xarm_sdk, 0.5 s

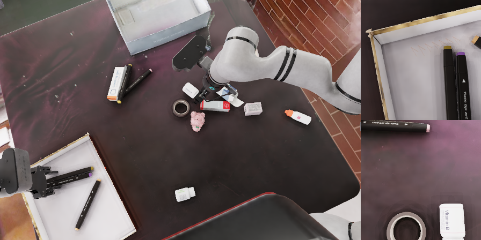R 392 -166 62, 18 6 -98, 44 -90 3, 47. L 333 349 25, -1 -28 -96, -99 12 -2, 41. Camera 156 1 751, 26 -10 -96, -40 -92 -1
right.set_servo_cartesian([392.5, -165.6, 61.9, 178.3, -10.7, 26.1])
right.set_gripper_position(619)
left.set_servo_cartesian([333.4, 349.1, 25.3, -178.7, -16.1, -97.3])
left.set_gripper_position(549)

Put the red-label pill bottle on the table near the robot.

right.set_servo_cartesian([409.8, -156.6, 54.5, 178.5, -10.8, 26.2])
right.set_gripper_position(629)
left.set_servo_cartesian([332.7, 348.7, 26.2, -178.8, -16.0, -97.2])
left.set_gripper_position(557)
